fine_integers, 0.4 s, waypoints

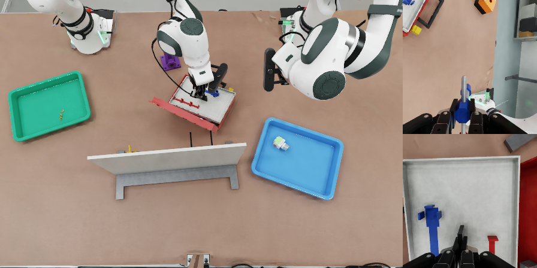R 345 25 87, 15 8 -99, 89 -45 10, 7. L 317 295 295, -71 -4 -70, -70 -4 71, 21. Camera 850 35 1043, -33 -1 -94, 0 100 -1
34500,2518,8734,26530,16382,2696,708,31729,29522,29508,18045,-16957,-7089,2113

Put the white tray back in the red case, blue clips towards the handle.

34506,2990,7494,26510,16379,2772,0,31730,29523,29506,18044,-16962,-7089,27
